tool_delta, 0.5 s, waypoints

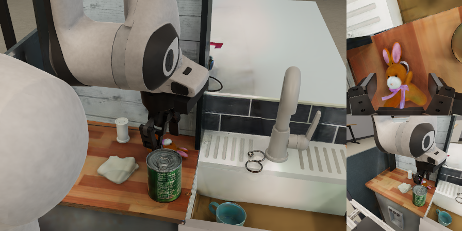R -14 457 617, 7 99 13, -46 15 -87, 62. Camera 639, 0 54 84, 100 0 0

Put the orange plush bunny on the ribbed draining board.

R498493517501500498501
